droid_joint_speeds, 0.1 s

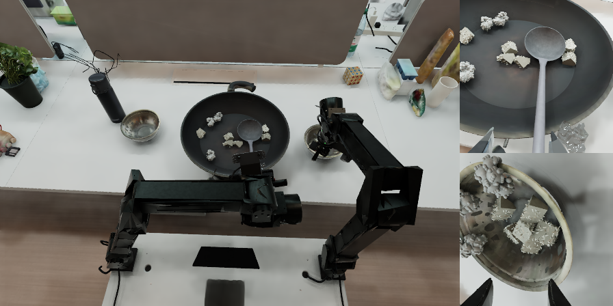R joints 3 90 67 -39 11 124, 383 -316 107, 43 -16 -89, -73 52 -45, 41. L joints -84 116 110 -84 -62 -95, 190 -61 222, 86 8 -50, 14 -99 8, 41. Camera -178 -34 855, 56 4 -83, 4 -100 -2

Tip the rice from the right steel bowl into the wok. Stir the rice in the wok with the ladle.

[0.00, 0.01, 0.01, -0.01, 0.00, 0.00, 0.53, -0.09, 0.22, 0.24, -0.09, -0.09, 0.14, 0.53]
